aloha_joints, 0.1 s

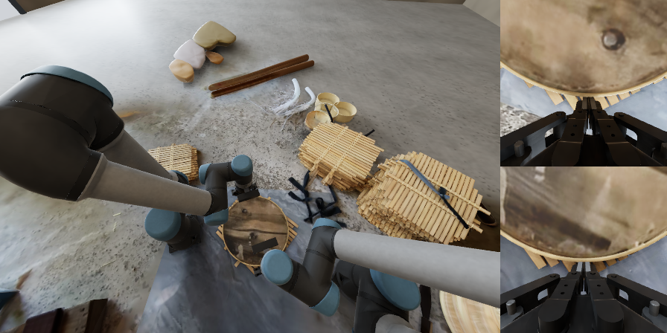R joints -165 -91 144 -142 -90 43, -44 -28 37, -1 -2 -100, 52 -85 1, 1. L joints -192 -95 147 -142 -89 79, 235 144 39, 1 1 -100, -53 85 0, 1. Camera -58 41 792, 52 13 -84, 23 -97 -1
[-3.350, -1.661, 2.569, -2.479, -1.556, 1.377, 0.01, -2.887, -1.584, 2.507, -2.475, -1.567, 0.753, 0.01]

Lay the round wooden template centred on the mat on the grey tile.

[-3.354, -1.649, 2.575, -2.497, -1.568, 1.378, 0.00, -2.887, -1.577, 2.510, -2.501, -1.572, 0.755, 0.01]
